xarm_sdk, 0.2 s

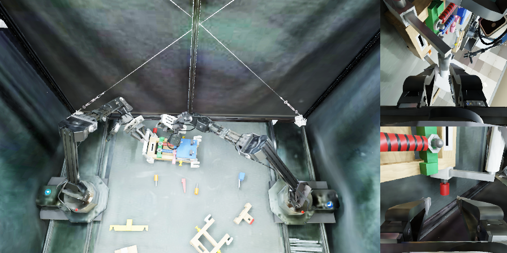R 343 143 63, 6 70 -71, 8 70 71, 40. L 254 208 108, -75 -56 -36, -2 -52 86, 16. Camera -215 28 1236, 44 -2 -90, 1 -100 3
right.set_servo_cartesian([343.1, 143.4, 62.6, 135.1, -0.8, 174.5])
right.set_gripper_position(560)
left.set_servo_cartesian([253.8, 207.9, 107.8, 112.6, 21.9, -44.5])
left.set_gripper_position(227)

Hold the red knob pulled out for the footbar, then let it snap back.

right.set_servo_cartesian([343.1, 143.4, 62.6, 135.1, -0.7, 174.4])
right.set_gripper_position(559)
left.set_servo_cartesian([254.4, 208.4, 107.3, 112.6, 21.8, -44.5])
left.set_gripper_position(434)
